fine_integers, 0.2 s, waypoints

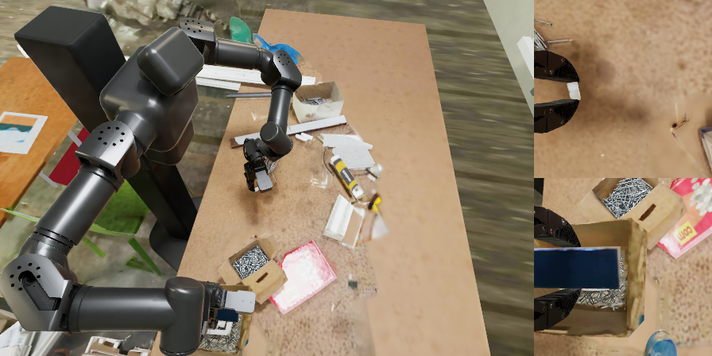R 273 -458 199, 1 0 -100, 15 -99 0, 60. L 260 45 82, 0 0 -100, -82 -57 0, 25. Camera 448 -538 1126, -13 52 -85, 97 24 0
27260,-45775,19892,31312,2329,167,6008,25976,4479,8246,-27781,14637,-34,2501

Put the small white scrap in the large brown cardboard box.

27214,-47928,18144,31324,2018,161,1885,26094,1134,8064,-27715,14753,-40,0
